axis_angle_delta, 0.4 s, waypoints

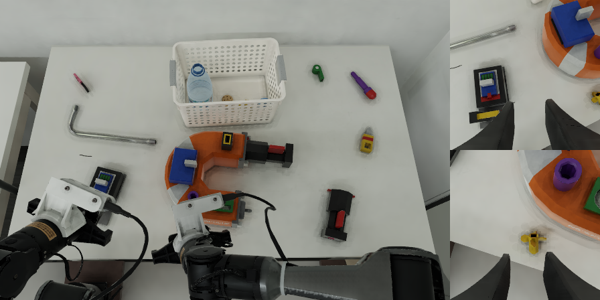R 114 73 125, 37 21 -90, 26 -96 -12, 26. L 160 235 218, 57 -22 -79, -40 -92 -3, 25. Camera 2 5 856, 39 -1 -92, -1 -100 1

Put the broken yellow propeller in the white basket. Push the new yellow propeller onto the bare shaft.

right position: -1.6 0.1 -7.1; rotation: -0.94 -0.32 -0.11 6.4; gripper: 2.6
left position: 1.9 -0.3 1.1; rotation: -0.58 -0.53 0.62 6.0; gripper: 2.6
